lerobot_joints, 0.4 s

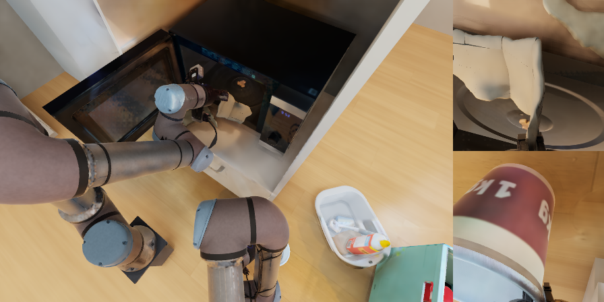R joints 130 -17 136 -240 -133 30, 338 -79 81, 73 -29 -62, 15 95 -27, 11. L joints 81 -81 128 -190 -83 -19, 622 366 475, 81 -1 -59, -14 97 -20, 9. Camera 152 7 1094, 38 28 -88, 59 -81 0
{"right_j1.pos": 130.4, "right_j2.pos": -16.8, "right_j3.pos": 135.8, "right_j4.pos": -239.8, "right_j5.pos": -133.1, "right_j6.pos": 30.0, "right_grip.pos": 13, "left_j1.pos": 81.0, "left_j2.pos": -81.2, "left_j3.pos": 128.2, "left_j4.pos": -189.9, "left_j5.pos": -83.0, "left_j6.pos": -19.2, "left_grip.pos": 10}

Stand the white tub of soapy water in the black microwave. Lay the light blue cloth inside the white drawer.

{"right_j1.pos": 130.4, "right_j2.pos": -16.5, "right_j3.pos": 135.6, "right_j4.pos": -239.7, "right_j5.pos": -133.1, "right_j6.pos": 30.1, "right_grip.pos": 0, "left_j1.pos": 80.8, "left_j2.pos": -83.1, "left_j3.pos": 129.2, "left_j4.pos": -188.9, "left_j5.pos": -82.8, "left_j6.pos": -19.3, "left_grip.pos": 0}
